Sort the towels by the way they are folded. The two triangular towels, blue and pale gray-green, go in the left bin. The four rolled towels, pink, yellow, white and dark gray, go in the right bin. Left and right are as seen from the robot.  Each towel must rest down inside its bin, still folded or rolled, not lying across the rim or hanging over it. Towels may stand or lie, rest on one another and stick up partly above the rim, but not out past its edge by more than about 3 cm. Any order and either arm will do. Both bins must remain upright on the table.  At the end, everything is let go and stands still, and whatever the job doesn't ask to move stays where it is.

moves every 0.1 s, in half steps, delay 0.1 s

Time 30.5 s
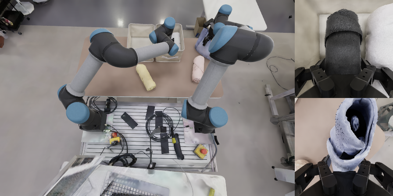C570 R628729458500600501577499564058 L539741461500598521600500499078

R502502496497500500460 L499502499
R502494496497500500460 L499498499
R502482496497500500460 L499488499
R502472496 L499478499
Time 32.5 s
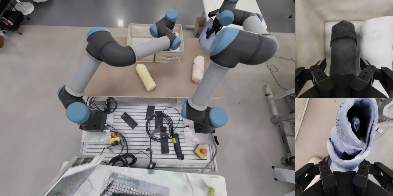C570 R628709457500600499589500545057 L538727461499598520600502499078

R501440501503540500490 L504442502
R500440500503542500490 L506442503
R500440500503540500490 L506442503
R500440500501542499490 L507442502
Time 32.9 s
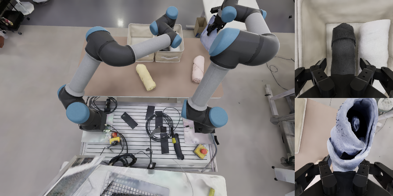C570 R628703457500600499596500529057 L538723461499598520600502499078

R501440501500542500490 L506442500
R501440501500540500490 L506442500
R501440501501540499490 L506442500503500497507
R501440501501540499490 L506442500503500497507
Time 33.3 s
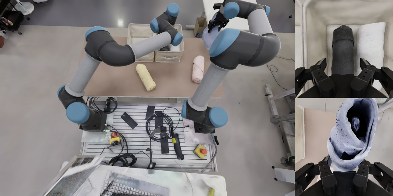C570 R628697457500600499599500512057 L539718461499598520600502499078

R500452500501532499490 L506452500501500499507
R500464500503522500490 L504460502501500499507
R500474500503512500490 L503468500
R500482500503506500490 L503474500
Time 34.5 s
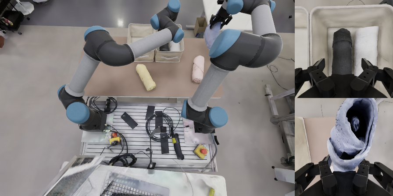C570 R628690457500600500600500497057 L540711461499598521600501499085

L500504500
L500504500
L500504500
L500504500
L500504500
L500504500
L500504500
L477500507
L415488526496498501500
L318470547491496502500
L209448561487494504500
L239452552489496502500
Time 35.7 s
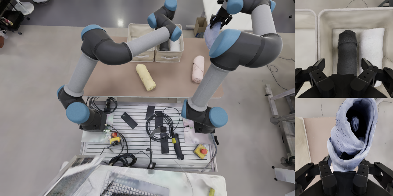C570 R628690457500600500600500497056 L531710464499598520600502500085

L299462535491496502500
L241458523489496502500
L300468512493496501500
L200458495487494501500
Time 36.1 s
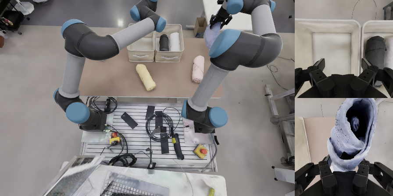C570 R628691457500600500600500497056 L501705469497599515600503502085

L257466489489496500500
L176460460486494499500
L248470462490496498500
L189470427486494497500
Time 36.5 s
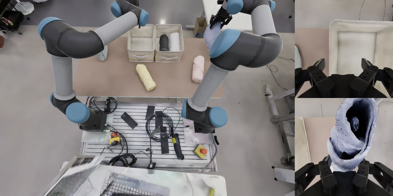C570 R628691457500600500600500497056 L469701468496599510600504503085

L264478437489494497500
L224480403487494495500
L294486420492496497500
L275490394490494495500
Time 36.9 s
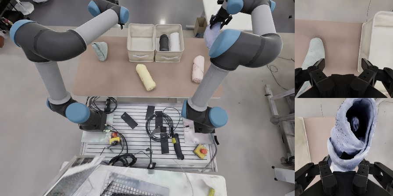C570 R628691457500600500600500497056 L437698461497600505600503505085

L288494385492494494500
L319496394492496494500
L369498419496496496500
L420498448
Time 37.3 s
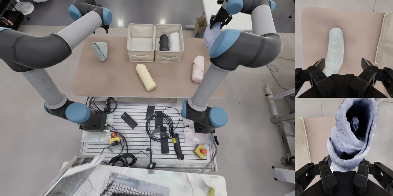C570 R628691457500600500600500497056 L412697449499600501600501507085

L456498470
L478498485
L489498491
L493498495
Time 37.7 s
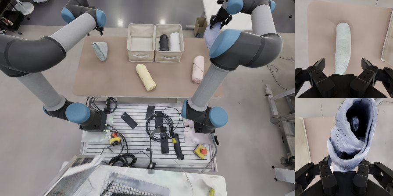C570 R628691457500600500600500497056 L405697444499600501600501508085

L494498497
hold
hold
hold
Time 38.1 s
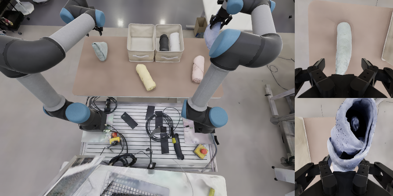C570 R628691457500600500600500497056 L405697443500600501600500508085

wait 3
R483498511
R436494534499500499490
R364488568
R276482596496500496490
R300484583
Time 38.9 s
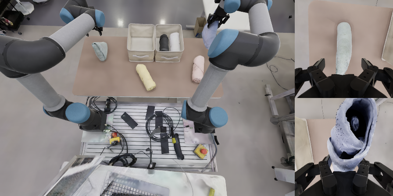C570 R621690461500600500600500497056 L404697443500600501600500508085

R229482589497500494490
R288488561
R213488560497500494490
R273492540
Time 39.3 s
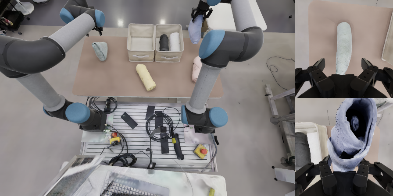C570 R593688472502600499600498497056 L404697443500600501600500508085

R196492529499500493490
R262494515
R193498494500500494490
R264498488
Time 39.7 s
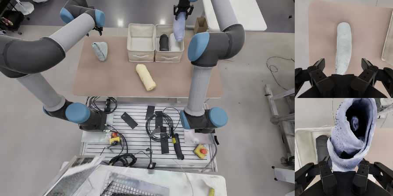C570 R561687476505600498600495497056 L405697444500600501600500508085

R213502465502500496490
R282502466
R252504445502500496490
R258506434503500494490
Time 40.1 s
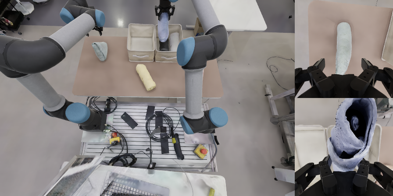C570 R530687473507600499600493497056 L405697444500600501600500508085

R289506436
R346506451
R405504468
R450502481
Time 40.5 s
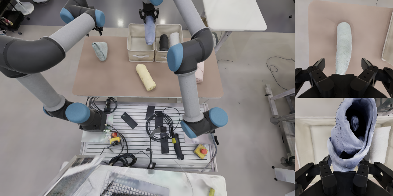C570 R505688466508600500600492497056 L405697444500600501600500508085

R476502492
R489502497
R496502498
hold
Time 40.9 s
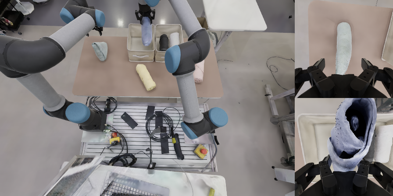C570 R500688465509600500600491497056 L405697444500600501600500508085

hold
R504500502
R504500502
R504500502
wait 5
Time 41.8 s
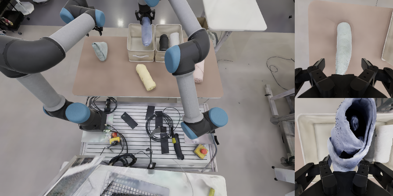C570 R501688465509600500600491497056 L405697444500600501600500508085

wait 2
R497508500
R497520500
R497532500
R497540500
R496544498
R496544498
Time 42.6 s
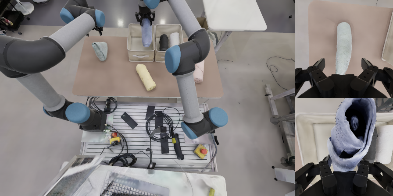C570 R501692465509600500600491497056 L405697444500600501600500508085

R496544498
R496544498
R496544498
R496546498
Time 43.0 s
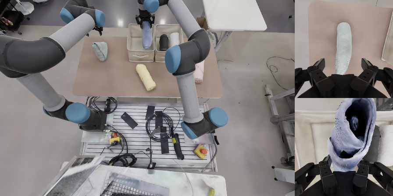C570 R501698465509600500600491497056 L405697444500600501600500508085

R496546498
R496546498
R497546497
R497546497
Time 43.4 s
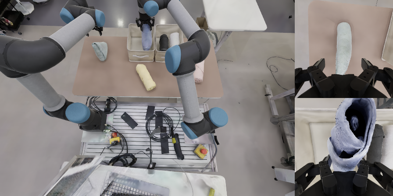C570 R500704465509600500600491497056 L405697444500600501600500508085

R497546497
R497546497
R496548498
R496548498
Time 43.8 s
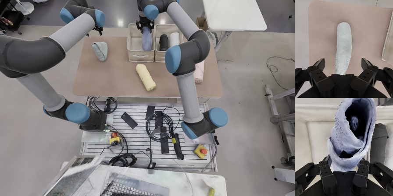C570 R501709465509600500600491496056 L405697444500600501600500508085

R496552498
R496554498
R497556497
R497556497
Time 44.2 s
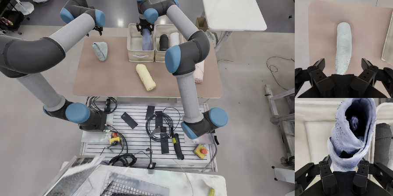C570 R500714465509600500600491496056 L405697444500600501600500508085

R497556497
R497558497
R497558497
R497546497497498500514
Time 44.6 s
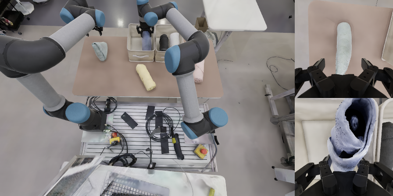C570 R501720465509600500600491496056 L405697444500600501600500508085

R497534497497498500512
R497524497499498499512
R497516497499500499512
R497512497499500499511
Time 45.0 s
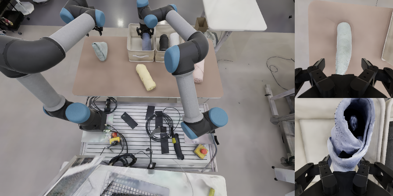C570 R500723465509600500600491497063 L405697444500600501600500508085

R497510497
R497494497
R499480499
R497464500
